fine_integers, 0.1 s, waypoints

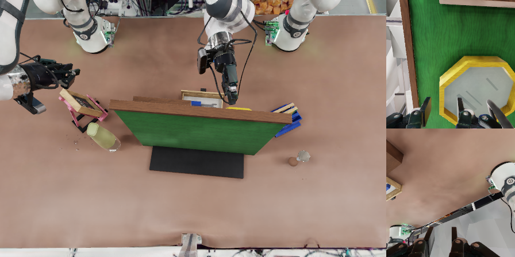R 426 -383 395, -64 35 -68, -57 -81 13, 26. L 526 151 366, 98 15 -9, -8 -3 -100, 38. Camera 870 30 1042, -34 -1 -94, 0 100 -2
42629,-38306,39509,-26161,9153,11921,2576,52631,15062,36579,-13556,11470,-10681,3810

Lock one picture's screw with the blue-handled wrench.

42563,-38381,39515,-26266,9087,11821,2579,45559,17792,36360,-17649,9978,-9792,3791
